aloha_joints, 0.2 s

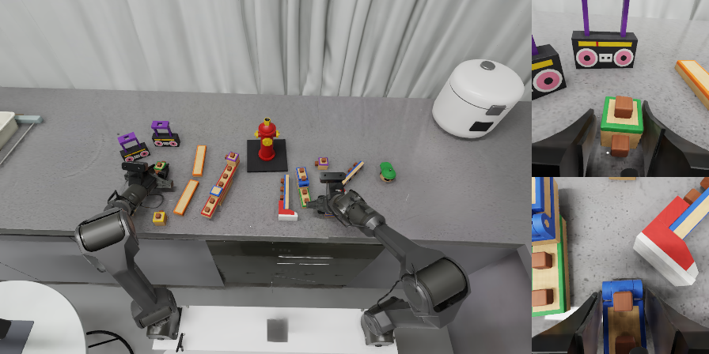R joints 26 83 -50 -20 34 37, 327 -178 19, 51 4 -86, 6 -100 0, 40. L joints 28 103 -46 60 -44 -38, 441 381 17, 91 -17 -38, -18 -98 3, 43. Camera -145 11 870, 55 1 -83, 3 -100 0
[0.486, 1.789, -0.796, 1.040, -0.764, -0.660, 0.43, 0.457, 1.444, -0.875, -0.344, 0.592, 0.644, 0.40]

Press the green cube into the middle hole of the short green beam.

[0.489, 1.787, -0.796, 1.048, -0.762, -0.666, 0.00, 0.456, 1.444, -0.875, -0.344, 0.592, 0.643, 0.00]
